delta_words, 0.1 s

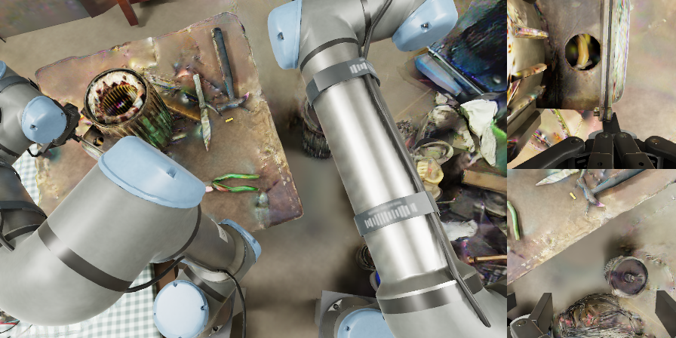R 79 613 461, -23 97 11, 26 -4 96, 87. L -538 822 365, -1 100 1, -49 0 -87, 0. Camera 975, -8 95 31, 100 8 0

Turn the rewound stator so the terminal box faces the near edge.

R right 0 open 1 L right 9 down 1 near 10 ccw 3
